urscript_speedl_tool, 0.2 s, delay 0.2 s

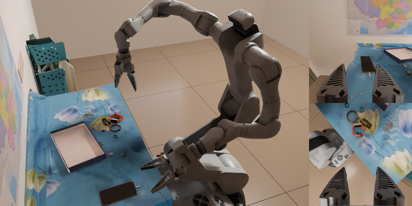R -172 953 1555, 0 100 0, -94 0 34, 118. L -27 965 853, -87 38 -32, -35 0 94, 119. Base. Camera 1060, 0 56 83, 100 0 0

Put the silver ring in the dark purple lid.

speedl(in_tool([0.000, 0.000, 0.000, 0.00, 0.00, 0.00]), a=5) # right
rq_move(3) # right
speedl(in_tool([0.000, 0.000, 0.000, 0.00, 0.00, 0.00]), a=5) # left
rq_move(2) # left
set_base([0.049, 0.010, -0.01])
